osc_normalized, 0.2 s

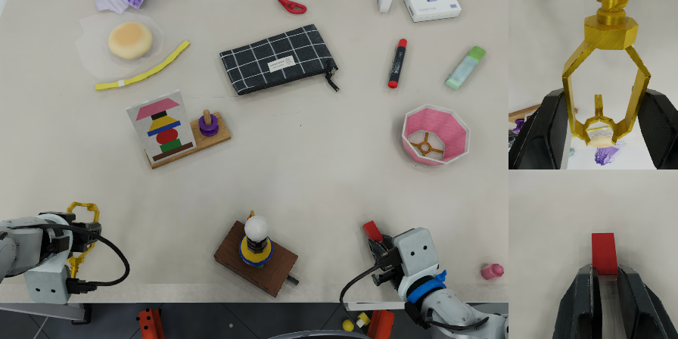R 227 -197 23, 84 21 -50, 25 -97 1, 17. L 301 264 80, 41 -8 -91, 22 98 1, 46. Camera 76 32 671, 43 -7 -90, -15 -99 0

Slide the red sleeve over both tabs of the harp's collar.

[-0.001, 0.000, 0.127, 0.002, 0.001, 0.004, 1.00, 0.000, 0.000, 0.000, 0.000, 0.000, 0.000, 1.00]
